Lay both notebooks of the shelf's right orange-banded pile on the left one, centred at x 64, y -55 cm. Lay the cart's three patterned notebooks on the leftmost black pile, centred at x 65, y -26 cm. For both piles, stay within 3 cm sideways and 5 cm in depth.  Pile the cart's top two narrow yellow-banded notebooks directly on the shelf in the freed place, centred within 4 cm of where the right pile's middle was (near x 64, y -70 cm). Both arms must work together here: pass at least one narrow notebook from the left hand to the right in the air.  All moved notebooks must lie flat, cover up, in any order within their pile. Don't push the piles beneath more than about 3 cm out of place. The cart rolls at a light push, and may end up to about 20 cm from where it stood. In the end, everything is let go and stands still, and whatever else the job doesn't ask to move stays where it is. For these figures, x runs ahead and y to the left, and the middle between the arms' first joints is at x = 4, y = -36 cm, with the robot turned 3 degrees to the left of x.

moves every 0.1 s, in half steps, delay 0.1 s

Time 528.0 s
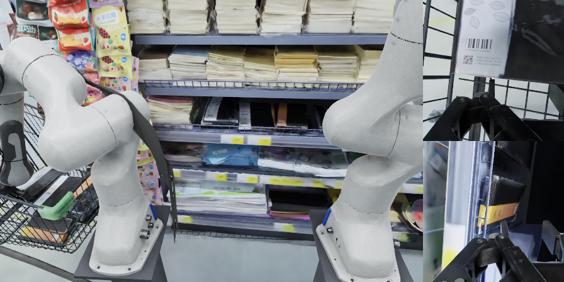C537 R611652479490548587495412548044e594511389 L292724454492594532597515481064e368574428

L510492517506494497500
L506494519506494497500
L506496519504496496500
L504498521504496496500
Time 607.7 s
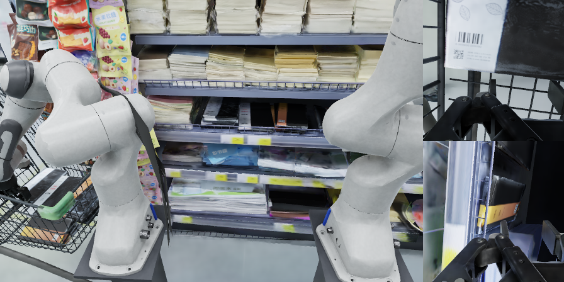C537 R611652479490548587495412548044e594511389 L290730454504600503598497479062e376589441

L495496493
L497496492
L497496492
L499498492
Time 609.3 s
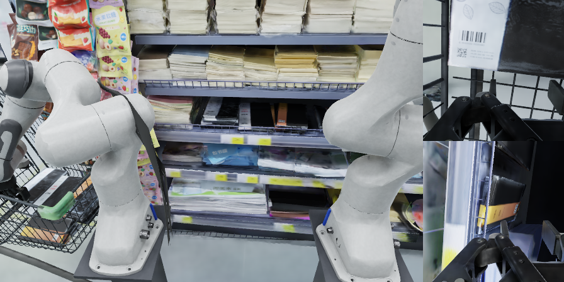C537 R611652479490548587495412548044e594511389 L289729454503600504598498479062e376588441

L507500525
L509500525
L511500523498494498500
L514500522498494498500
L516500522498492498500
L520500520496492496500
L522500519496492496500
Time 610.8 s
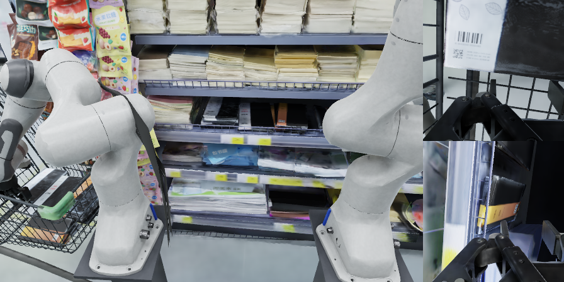C537 R611652479490548587495412548044e594511389 L290730454504600503598497480062e376588441

L524498519499494494500
L524498519499494494500
L522498521498494496500
L518498522
L516498522
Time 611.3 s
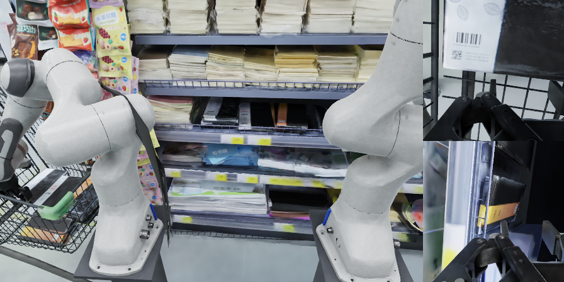C537 R611652479490548587495412548044e594511389 L292730453505600501598495482062e377588442

L513498524
L511498525
L509498525
L509498525
L509498525
L509498525
L509498525
L509498525
L509498527504502496500
L509500529505506495500
L508498531505508493500
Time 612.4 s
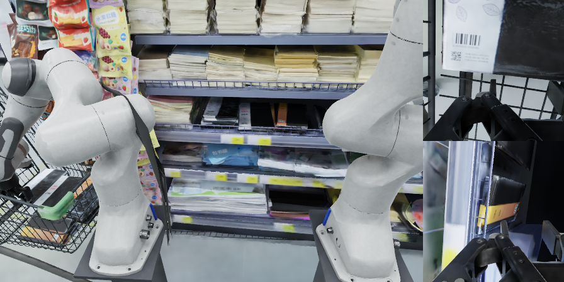C537 R611652479490548587495412548044e594511389 L293730453506600500598494482062e377588442

L506496533507510491500
L502492534509510493500
L496490536511512493500
L494486536513512495500
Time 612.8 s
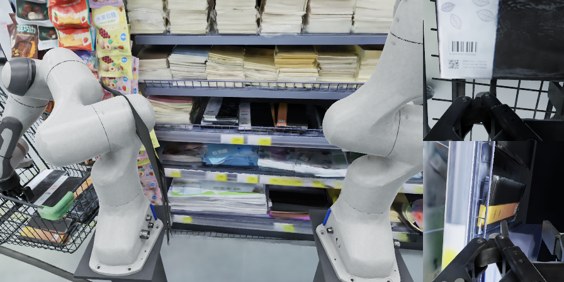C537 R611652479490548587495412548044e594511389 L295730452509600499597491479062e377588442

L490484535513512495500
L490482533514514498500
L492482531515514496500
L494482530515518496500
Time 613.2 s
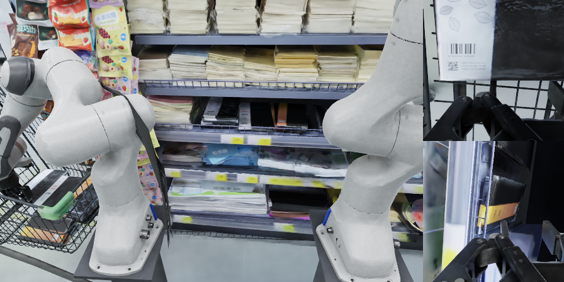C537 R611652479490548587495412548044e594511389 L294728453510599500597490476062e377587442

L495484526513518495500
L497486524512520497500
L497488522512520497500
L500490520513518495500
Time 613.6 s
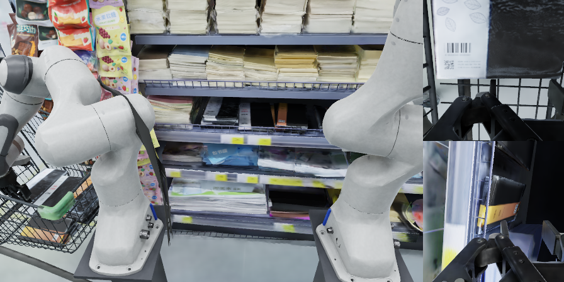C537 R611652479490548587495412548044e594511389 L293726454511599501595490471062e376585441

L500490518513516495500
L502492516513514495500
L489494505508510499500
L481498488506508503500
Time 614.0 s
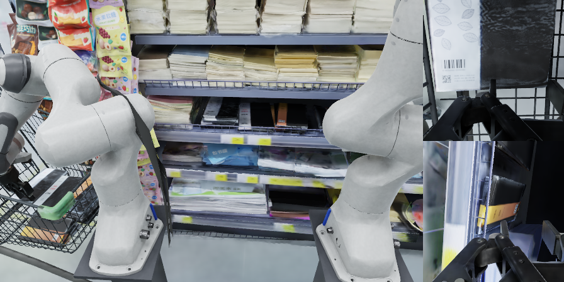C537 R611652479490548587495412548044e594511389 L296725458514599505593489466062e376584441

L478502479504506502500
L477502477504506502500
L477502477502506502500
L478502479
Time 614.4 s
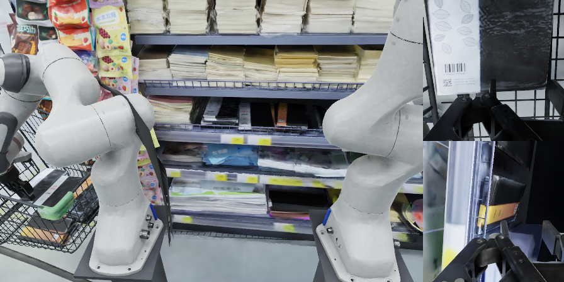C537 R611652479490548587495412548044e594511389 L296724458514599506593489464062e376583440

L483502490
L490502499
L493502505
L497504506
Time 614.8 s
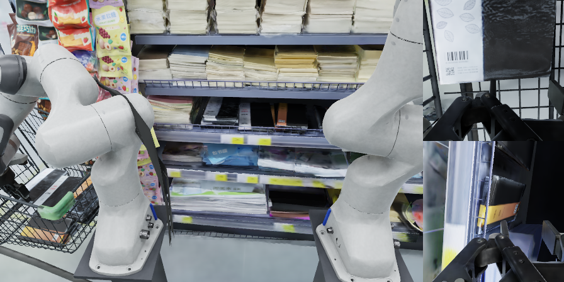C537 R611652479490548587495412548044e594511389 L294724455514599507592489463062e374583438

L498504504
L498504500
L498504496
L498504496
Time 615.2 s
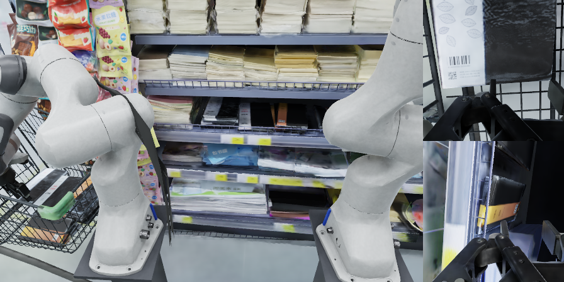C537 R611652479490548587495412548044e594511389 L294724456514599507592490462062e374583439

L498504496
L498504496
L498504496
L498504496
L498504498
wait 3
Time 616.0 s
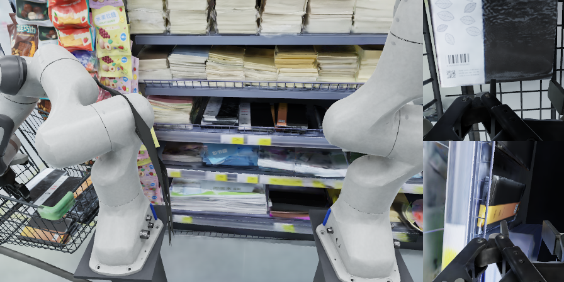C537 R611652479490548587495412548044e594511389 L294725456514599506592490462062e374584439

hold
L498498504506510503500
L495498505510522503500
L497498510514536504505
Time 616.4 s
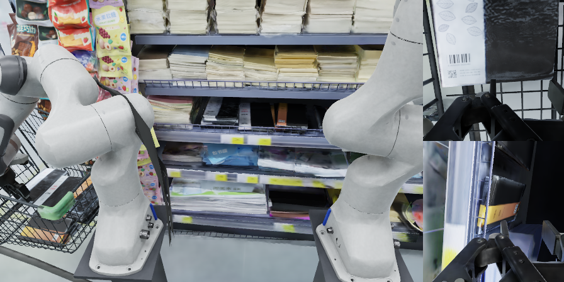C537 R611652479490548587495412548044e594511389 L293725456513599506592490461062e374584439

L500498514518542504505
L502496516520546502506
L502492518522548503500
L504488521524548503500
